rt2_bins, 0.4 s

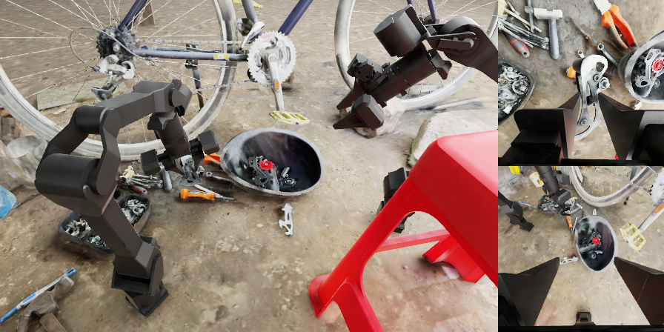R 118 -169 309, 41 54 -74, 79 -61 0, 86. L 241 176 139, 14 -17 -98, 0 -99 17, 24. Camera -340 211 632, 72 -25 -65, -33 -94 0

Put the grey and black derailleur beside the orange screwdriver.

0 128 128 128 128 128 128 0 106 164 97 121 116 139 255
